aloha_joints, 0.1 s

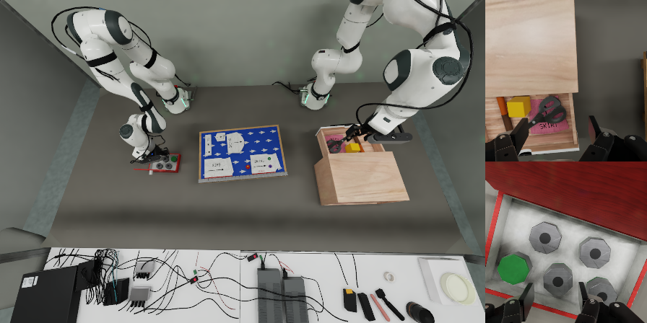R joints -5 9 1 -148 -1 158 -18, 441 -544 47, 0 1 -100, 28 -96 -1, 55. L joints -12 -12 9 -115 2 104 -3, 502 505 396, 0 0 -100, 0 -100 0, 72. Camera 833 38 1054, -33 -4 -94, 0 100 -4
[-0.206, -0.201, 0.159, -2.012, 0.027, 1.818, -0.058, 0.81, -0.082, 0.164, 0.024, -2.591, -0.014, 2.756, -0.306, 0.62]

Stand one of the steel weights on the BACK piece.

[-0.206, -0.201, 0.159, -2.012, 0.027, 1.818, -0.058, 0.81, -0.082, 0.193, 0.023, -2.583, -0.016, 2.775, -0.313, 0.62]
